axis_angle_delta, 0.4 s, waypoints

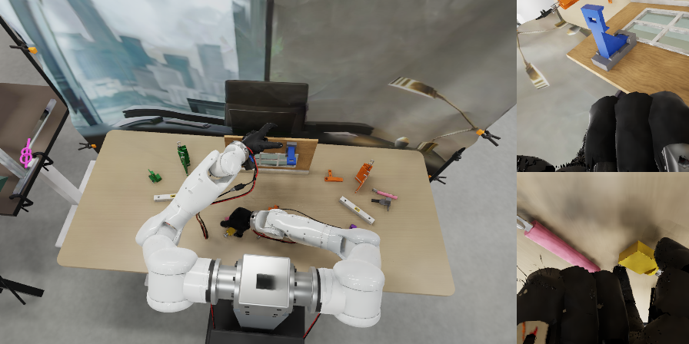R 302 136 12, -29 26 -92, -66 -75 -1, 41, tips -30 -125 206, -24 -173 201, -21 -125 110, -6 -125 109, 8 -117 98. L 536 -16 317, 5 -95 -29, 95 14 -29, 94, tips -72 79 200, -53 216 201, -19 123 108, -9 124 93, 8 116 92. Camera -135 20 1262, 50 2 -86, 7 -100 2

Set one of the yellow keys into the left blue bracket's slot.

right position: -0.1 0.1 -0.2; rotation: -0.99 -0.04 -0.09 0.2; gripper: 0.0; thumb: 1.0 -0.8 -0.3; index: 0.7 1.0 -0.4
left rotation: -0.77 -0.21 -0.60 0.1
